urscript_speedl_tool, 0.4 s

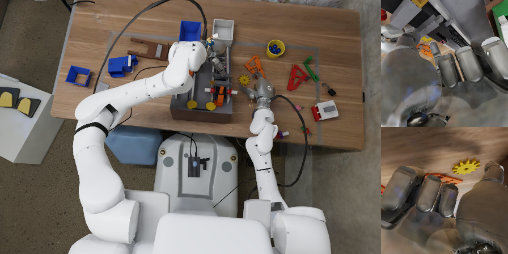R 262 1005 407, -31 87 39, -76 2 -65, 69, tips -71 -122 238, -68 -204 238, -29 -143 139, -8 -144 134, 11 -149 126. L 123 838 391, 18 92 -36, 4 35 93, 22, tips -62 151 219, -62 182 220, -33 153 124, -12 156 120, 8 161 112. Camera 1037, 0 98 20, 100 0 0

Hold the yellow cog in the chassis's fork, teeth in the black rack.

speedl(in_tool([0.000, -0.001, 0.000, 0.00, 0.00, 0.00]), a=5) # right
rq_move(63) # right
set_thumb([0.000, 0.000, 0.000]) # right
set_index([0.000, 0.000, 0.000]) # right
set_middle([0.000, 0.000, 0.000]) # right
set_ring([0.000, 0.000, 0.000]) # right
set_little([0.000, 0.000, 0.000]) # right
speedl(in_tool([0.000, 0.000, 0.000, 0.00, 0.00, 0.00]), a=5) # left
rq_move(190) # left
set_thumb([0.000, 0.000, 0.000]) # left
set_index([0.000, 0.000, 0.000]) # left
set_middle([0.000, 0.000, 0.000]) # left
set_ring([0.000, 0.000, 0.000]) # left
set_little([0.000, 0.000, 0.000]) # left
